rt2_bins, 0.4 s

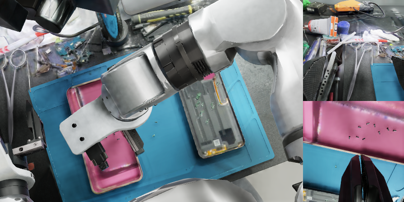R 210 -16 33, -3 11 -99, 100 7 -2, 1. L 292 134 84, 92 -17 -36, -17 -99 3, 82. Camera 97 -2 745, 17 -9 -98, -46 -89 0

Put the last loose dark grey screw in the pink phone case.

0 130 135 119 131 127 128 210 128 128 128 128 128 128 0
